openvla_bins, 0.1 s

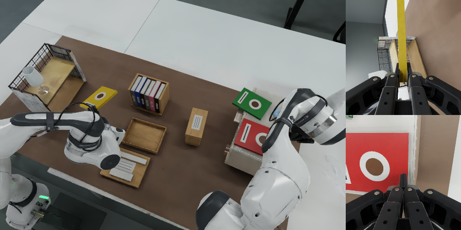R 453 98 992, -16 42 89, 89 45 -6, 0. L -343 -25 1095, -40 -53 75, 23 73 64, 13. Camera 1189, 0 -50 -87

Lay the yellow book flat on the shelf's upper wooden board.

128 128 128 128 128 128 0 119 123 134 130 123 126 0
